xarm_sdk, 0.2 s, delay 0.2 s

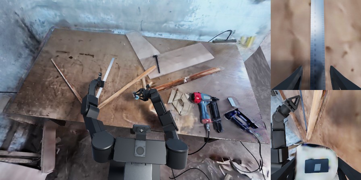R 477 41 156, 7 84 -54, -16 -53 -83, 63. L 645 420 28, 55 -7 -83, -14 -99 -1, 45. Camera -82 29 1271, 48 3 -88, 9 -100 2
right.set_servo_cartesian([477.2, 41.4, 155.6, -123.0, 5.5, -8.4])
right.set_gripper_position(539)
left.set_servo_cartesian([645.2, 419.6, 28.2, -179.5, -33.7, -8.5])
left.set_gripper_position(383)

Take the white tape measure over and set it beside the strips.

right.set_servo_cartesian([479.4, 131.4, 170.4, -103.7, 18.9, -2.8])
right.set_gripper_position(193)
left.set_servo_cartesian([610.7, 405.9, 82.2, -182.9, -36.9, -9.0])
left.set_gripper_position(732)
